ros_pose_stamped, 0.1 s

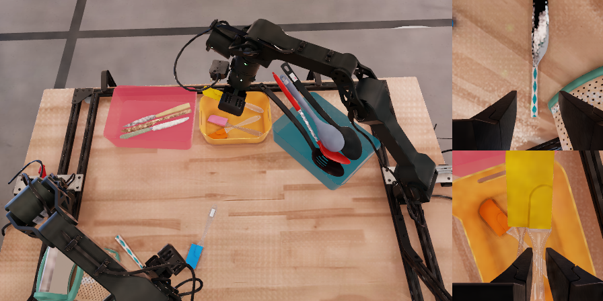R 253 -8 132, 7 24 -97, 96 -29 -1, 8. L -197 205 83, 30 24 -92, -66 75 -1, 32. Camera -291 3 902, 45 1 -90, -2 -100 -2
right_pose: {position: {x: 0.2531, y: -0.0077, z: 0.1320}, orientation: {x: -0.797, y: -0.591, z: -0.098, w: 0.077}}
right_gripper: {position: 0.0082}
left_pose: {position: {x: -0.1969, y: 0.2051, z: 0.0832}, orientation: {x: -0.346, y: 0.917, z: 0.062, w: 0.186}}
left_gripper: {position: 0.0321}

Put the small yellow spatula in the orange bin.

right_pose: {position: {x: 0.2510, y: -0.0091, z: 0.1034}, orientation: {x: -0.796, y: -0.594, z: -0.091, w: 0.074}}
right_gripper: {position: 0.0010}
left_pose: {position: {x: -0.1887, y: 0.2139, z: 0.0585}, orientation: {x: -0.351, y: 0.911, z: 0.076, w: 0.203}}
left_gripper: {position: 0.0325}
